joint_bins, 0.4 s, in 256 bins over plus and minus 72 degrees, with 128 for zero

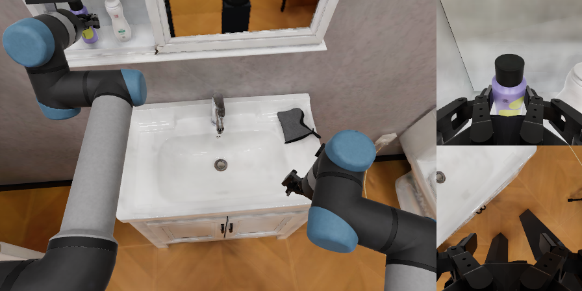R joints -205 -116 117 -90 -90 18, 329 -221 291, -2 1 -100, -67 -74 1, 85. L joints -183 -70 74 -154 -88 -2, 806 321 501, 87 0 -50, 0 -100 0, 40. Camera 133 19 1005, 47 -4 -88, -9 -100 0

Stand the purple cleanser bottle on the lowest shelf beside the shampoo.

128 128 128 128 128 128 255 128 128 128 128 128 128 0
